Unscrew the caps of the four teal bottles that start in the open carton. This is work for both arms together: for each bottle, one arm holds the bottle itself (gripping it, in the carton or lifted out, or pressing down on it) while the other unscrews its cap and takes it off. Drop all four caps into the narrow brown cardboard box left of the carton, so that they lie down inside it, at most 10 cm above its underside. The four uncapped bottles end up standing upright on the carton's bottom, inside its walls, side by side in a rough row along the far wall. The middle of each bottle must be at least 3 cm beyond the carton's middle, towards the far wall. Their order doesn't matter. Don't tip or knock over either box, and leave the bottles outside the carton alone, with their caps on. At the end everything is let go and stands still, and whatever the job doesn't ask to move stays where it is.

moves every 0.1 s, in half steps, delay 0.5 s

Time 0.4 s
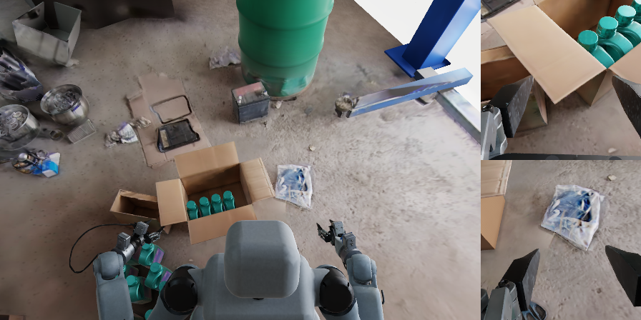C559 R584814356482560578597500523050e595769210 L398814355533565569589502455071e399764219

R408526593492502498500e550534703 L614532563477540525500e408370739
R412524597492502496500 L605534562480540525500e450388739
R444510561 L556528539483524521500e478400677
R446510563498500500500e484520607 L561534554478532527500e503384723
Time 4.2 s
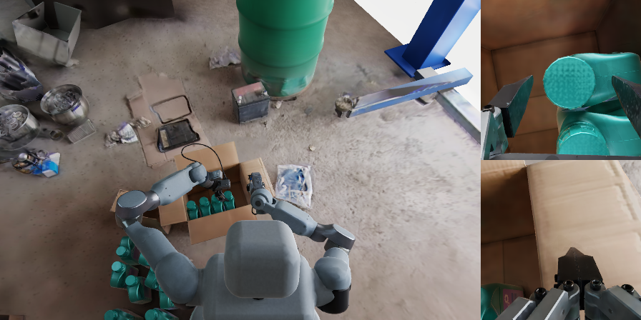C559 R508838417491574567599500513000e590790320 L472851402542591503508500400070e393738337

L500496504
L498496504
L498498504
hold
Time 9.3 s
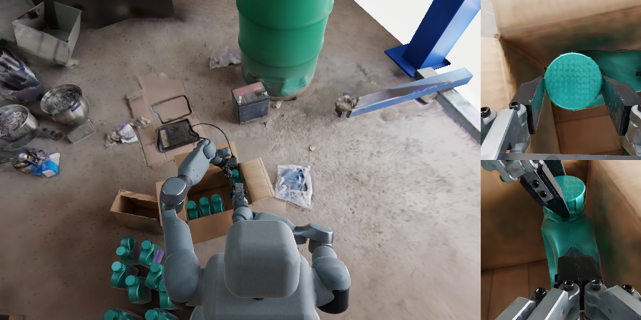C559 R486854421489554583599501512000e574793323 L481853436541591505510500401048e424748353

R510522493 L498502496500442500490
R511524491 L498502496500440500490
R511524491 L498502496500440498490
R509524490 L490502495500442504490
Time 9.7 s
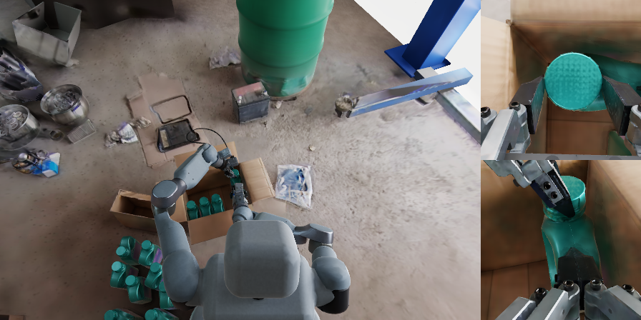C559 R485854422489554584599501512000e574793323 L482853437537591518544500410048e416750349

R507524490 L492502494500444504490e502506498
R509524490 L492502496500444504490
R513524491 L496502496500442502490
R515524491 L498502496500440500490
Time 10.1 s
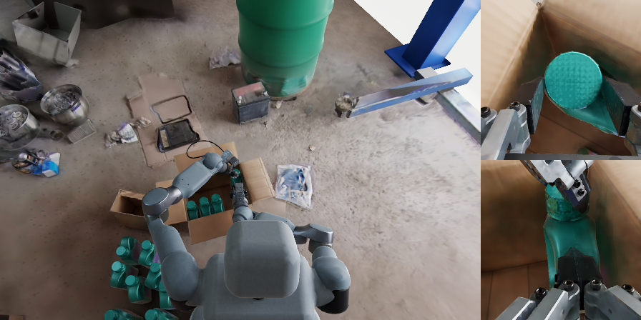C559 R486854422489553584599501512000e574793323 L482853437526591533579499439048e411753345

R515524491 L498500498498440498490e534524506
R514524493 L498498498498442498490e541518510
R514524493 L498490498500450500490
R514524493 L498486498500456500490
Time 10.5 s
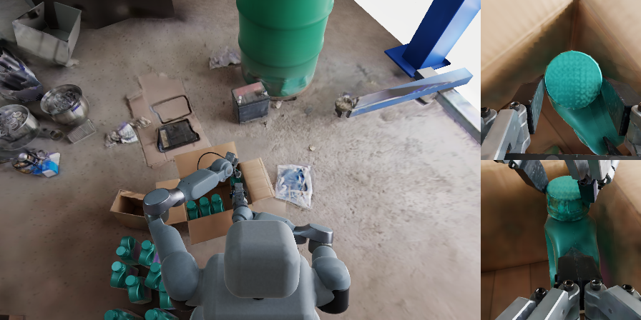C559 R485854422488554584599502513000e573793323 L481853436510591541596501473048e413755346

R514524493 L496472498498470500490
R514524493 L496460498498484500490
R514524493 L492458506500494500490
R516524493 L493458512
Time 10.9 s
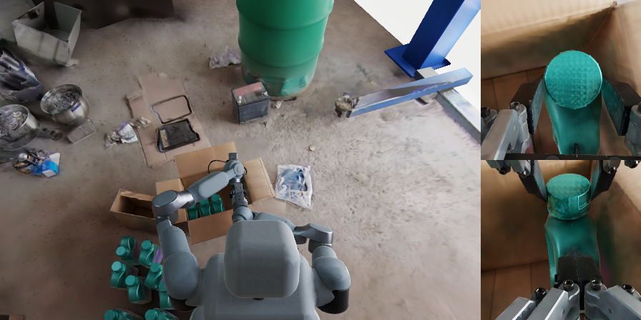C559 R485854422488554584599502513000e573793323 L481851436493590542599500515048e420760347

R516524493 L487476509
R516524493 L488488507
R516524493 L486496505
R516524493 L486496505
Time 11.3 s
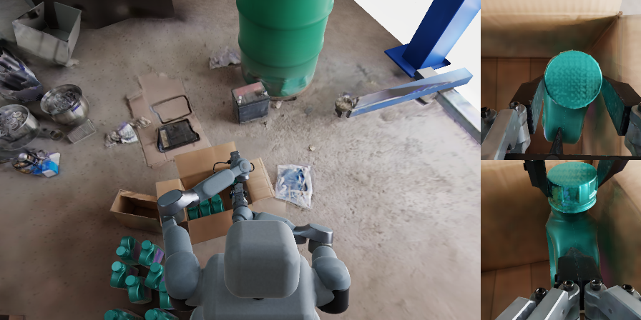C559 R485854422488554584599502513000e573793323 L483845435489591539596500528048e423761348

R516524493 L486496505
R516524493 L488496505
R516524493 L490496505
R516524493 L494498504
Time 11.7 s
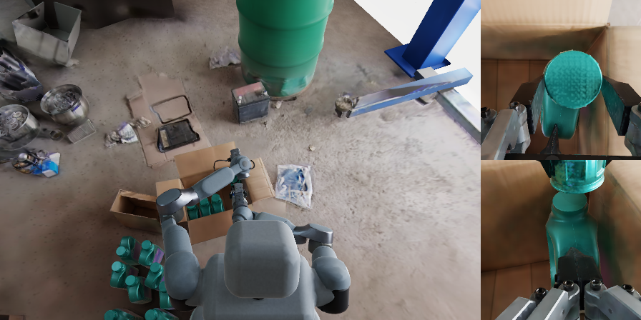C559 R485854422488554584599502513000e573793323 L483843435489591540596500528048e423760348

R516524493 L496498502
R516524493
R516524493
R516524493
R516524493
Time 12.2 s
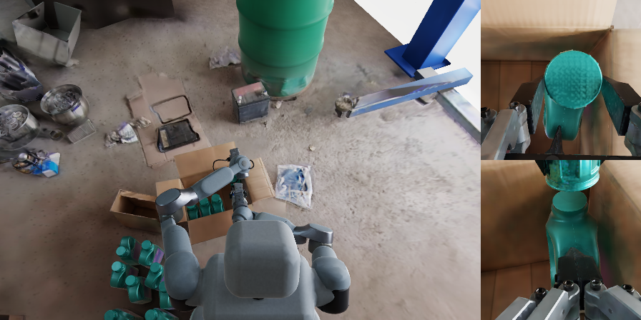C559 R485854422488554584599502513000e573793323 L481843435488591540596500529048e422760348

R514522493 L492490498
R514520493 L484482493500504500490
R512514495 L467460484500512500490
R508508496 L453444475500518500490
R506500496 L430442466502524498490
R502490498 L417450455502532498490
R502478500500498500500 L395472442500536500490
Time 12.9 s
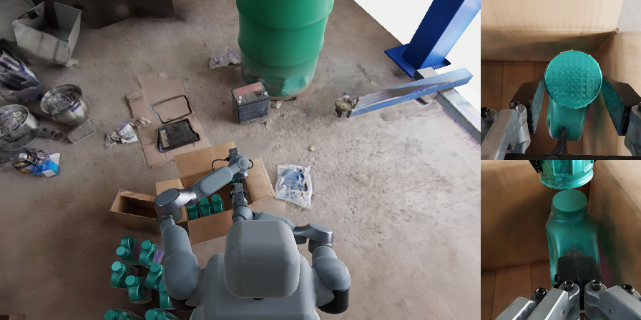C559 R485854421488554583599502513000e573793324 L478840434488591540596501527048e416757346

R502466504 L391486437500540500490
R506458498502488500500 L382502431498542500490
R505454490502480500500 L380508427498542500490e406416396
R511456481502468500500 L376512425498540500490e425388407
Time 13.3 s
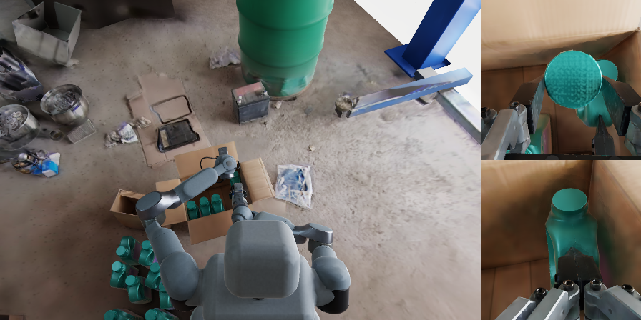C559 R484853420489556582599500513000e574792324 L461830428496591542600500508048e398751335

R506456472500458502500 L370506428498540502490
R514460473500460502500 L366506430498538504490
R512462475502462502500 L368508432498536502490
R507476480500474500500 L370508434496536500490
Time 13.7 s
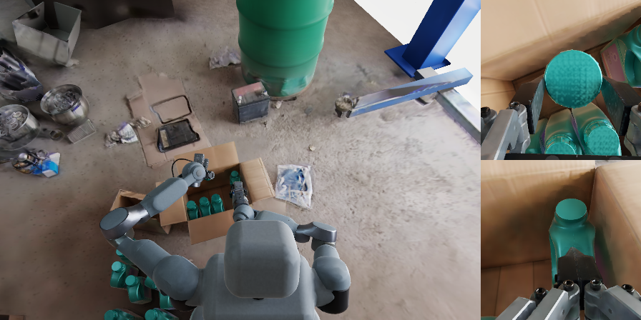C559 R486846419480555581597500524000e583788325 L437829416510590541597499478048e378738315

R509486488500484498500 L368506436498538500490
R498492492500492502500 L367508438500536500490
R504498498e508498496 L369512438498532500490
L383520447498528502490
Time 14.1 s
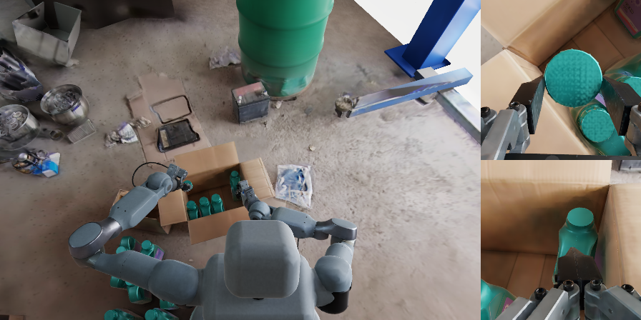C559 R488839414459555573587500549000e597781325 L411829402521591536586501449048e368726297

L393526454498524502490
L414534459498518500490
L426540464498514502490
L453532473498510502490
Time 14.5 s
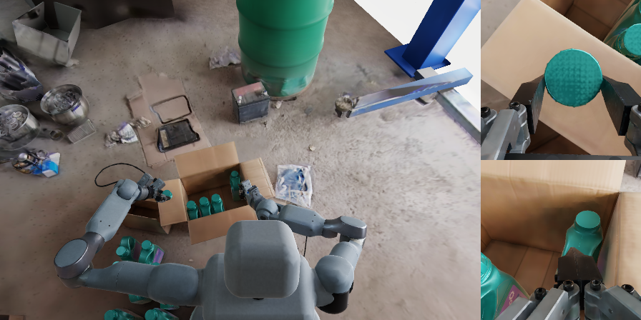C559 R488837413456555571585500553000e602778325 L387830390530591529569500427048e365725287

L471522482498506502490
L489512489
L496508492
L502506494
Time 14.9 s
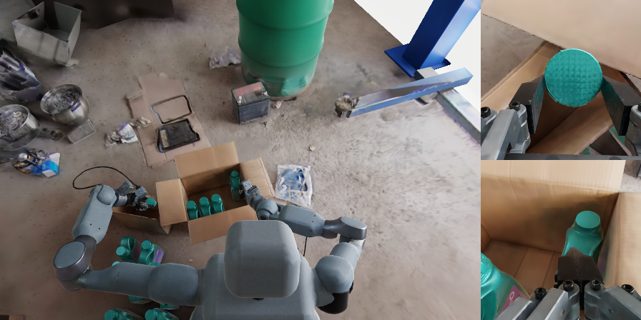C559 R488837413455555571585500553000e602778325 L372835384534590526559501419048e365725287

L502506494
L502506494
L502506494
L502504496
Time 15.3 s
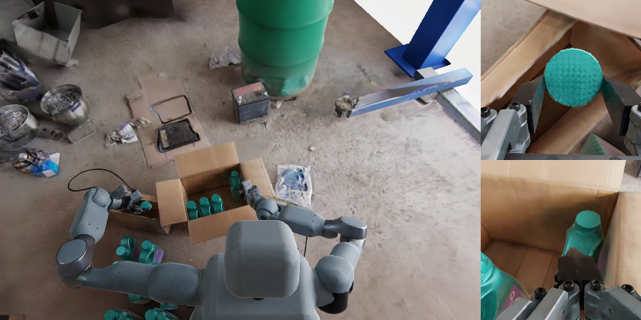C559 R488837413455555571585500553000e602778325 L368837383534591525557501418048e366725288

L500502496
hold
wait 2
L500500500498500500523
L500500500498500500523
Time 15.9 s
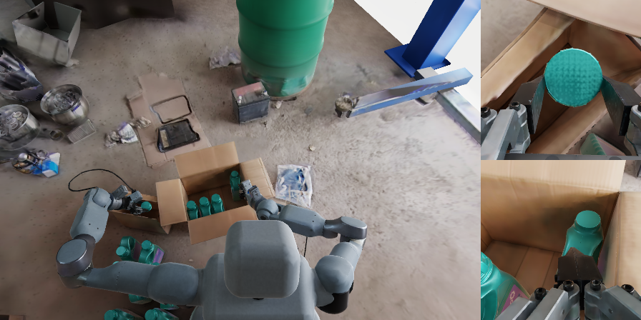C559 R488837413455555571585500553000e602778325 L368837382534591524557501418048e366725288

L500500502500500500520
L500500500500500500507
hold
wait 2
L508496502
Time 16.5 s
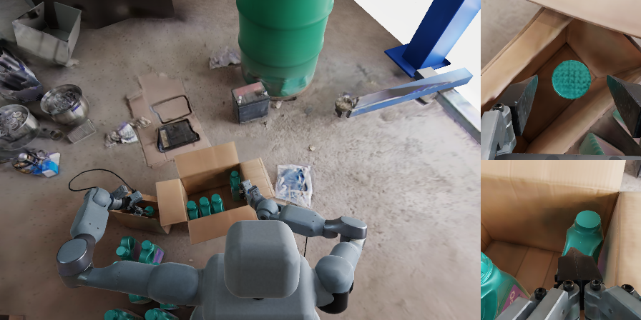C559 R488837413455555571585500553000e602778325 L368837382534591523556500417068e366725289

L516490503
L539478510
L555470515
L589468523504508498500
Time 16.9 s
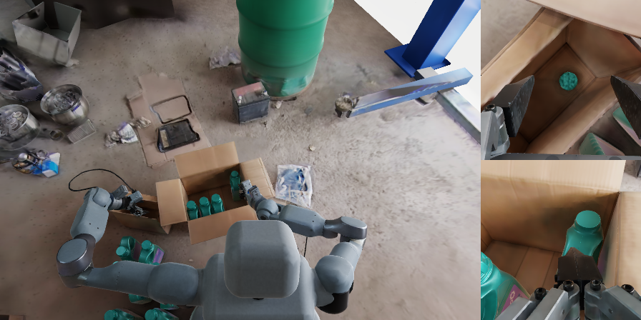C559 R488837413455555571585500553000e602778325 L368838382534591523556500417069e366725288

L609470524502514498500
L629480528502520498500
L638490532502526498500
L645500529502528498500
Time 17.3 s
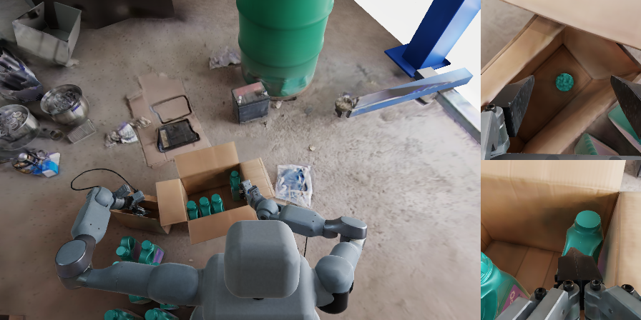C559 R488837413455555571585500553000e602778325 L376835383533592522556500417069e366725288

L643504528502528500500e515526557
L643506524500528500500e520534561
L649506525500528496500
L643506524500528498500
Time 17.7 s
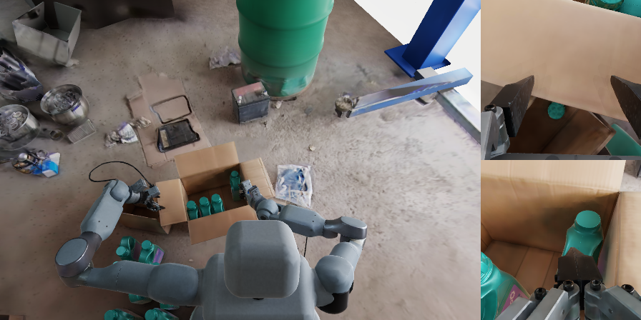C559 R488837413455555571585500553000e602778325 L397832387536591518546499411069e366725292

L635506524500526500500
L615504523502522498500
L593504520502518498500e533532552
L559504516500512500500e524528533
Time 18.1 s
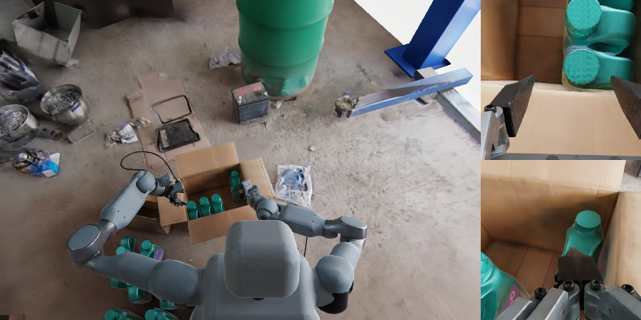C559 R488837413455555571585500553000e602778325 L425834392539591512528500404069e371729305

L544500509500508498500
L516498509
L506498504
hold
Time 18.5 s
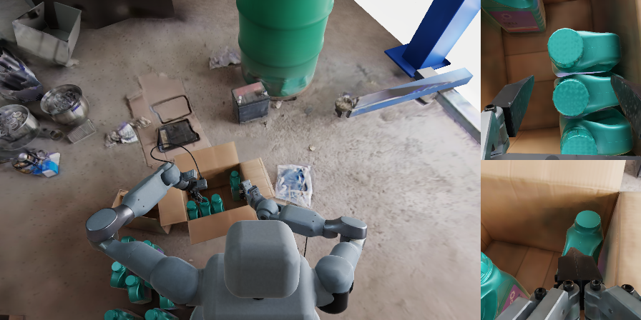C559 R488837413455555571585500553000e602778325 L449836397541591505512501401069e377733318

hold
hold
hold
hold
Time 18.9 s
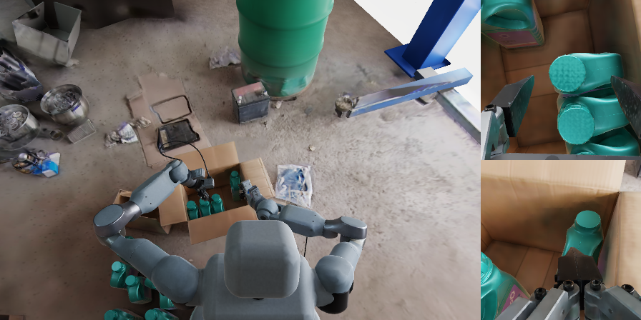C559 R488837413455555571585500553000e602778325 L454836398541591504509500400069e380736322

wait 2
L502514500
L506528502
L508550500
L510566501
L504566496
L498556496
L496538500
L496526498e506520500
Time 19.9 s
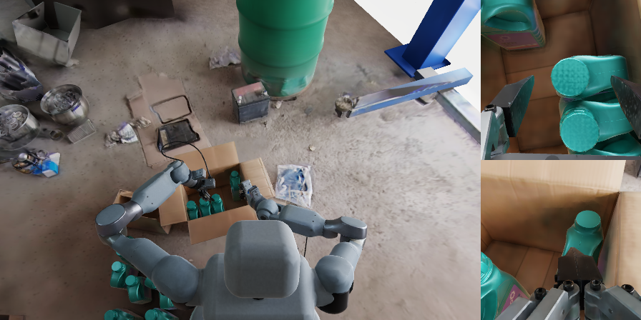C559 R488837413455555571585500553000e602778325 L456840399542591505508501400069e381738323

L496512498e502514496
hold
hold
hold
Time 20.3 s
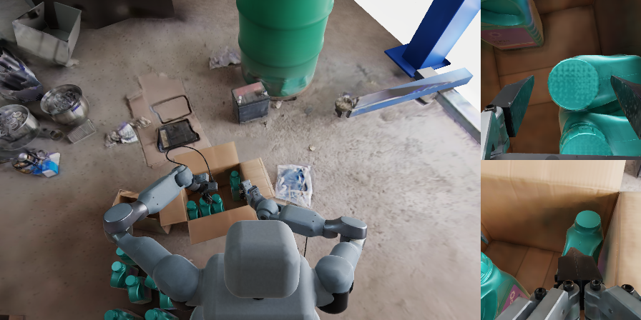C559 R488837413455555571585500553000e602778325 L457851399542591504508501400069e384743325

hold
L500500500500500500460
L500500500500500500460
L500500500500500500460
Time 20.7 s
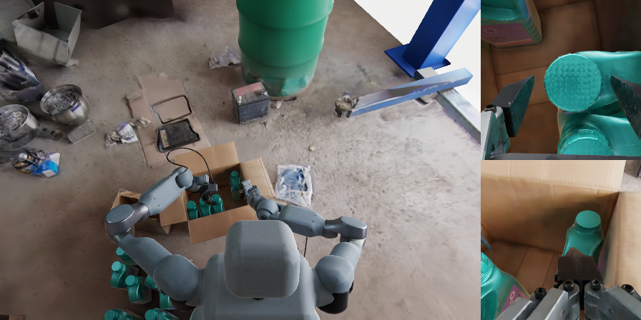C559 R488837413455555571585500553000e602778325 L457852398542591504508501400069e384744325

L500500500500500500460
L500500500500500500460
L500500500500500500460
L500498500
L500496502
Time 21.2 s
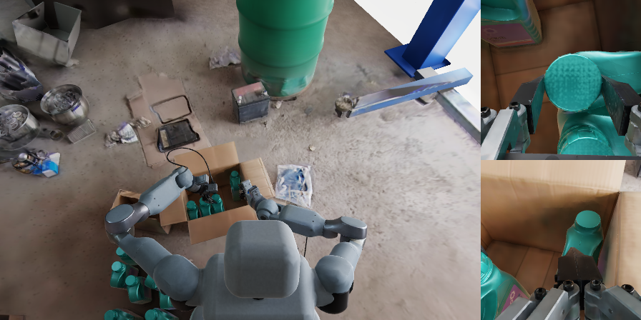C559 R488837413455555571585500553000e602778325 L457852398542591504508501400048e384744325

L503490512
L507486522
L513486545
L514488561
R496504502 L518492575
R490506501 L515494585
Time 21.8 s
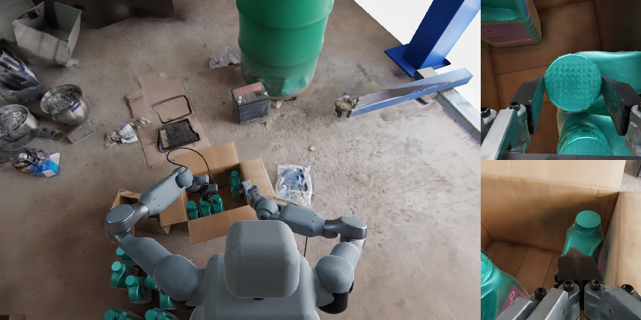C559 R488837413455555571585500553000e602778325 L457852399541591503508500400048e386744327

R472518506 L515494587
R455526511 L513494589e567522548
R443538515 L511498581e568524544
R439546516 L512502571
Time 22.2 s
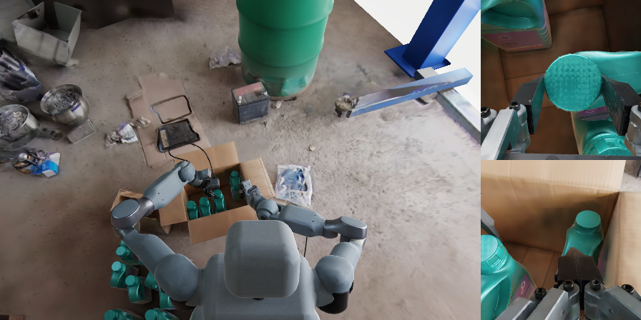C559 R488837413455555571585501553000e601778326 L459851408541591503508500400048e391745333

R447550511 L503512546
R455548507e444530497 L500512532
R472544502e458526492 L497510516
R482540501 L500508506
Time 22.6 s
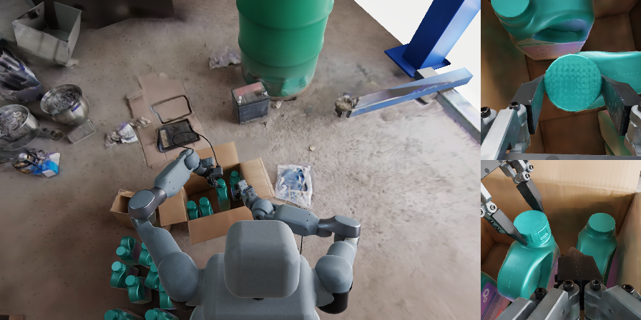C559 R479841415455554571585501553000e594781328 L464850424542591504507500400048e403748342

R496532502 L500504502
R500528496
R504526494
R504522494
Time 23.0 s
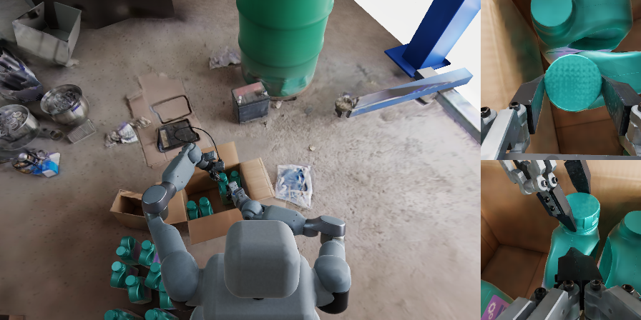C559 R469850417455555571584501554000e583786329 L464852431541591504508501400048e411751347

R506522492
R506524492
R506522492
R506522492
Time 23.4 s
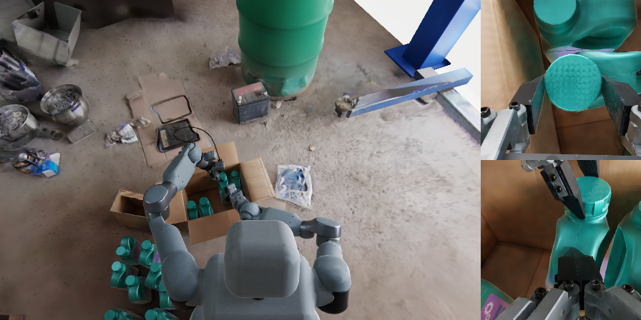C559 R468854417455554571585501553000e581787328 L464852431542591504509500400048e412751347

R506522492
R506522492
R506522492
R506522492
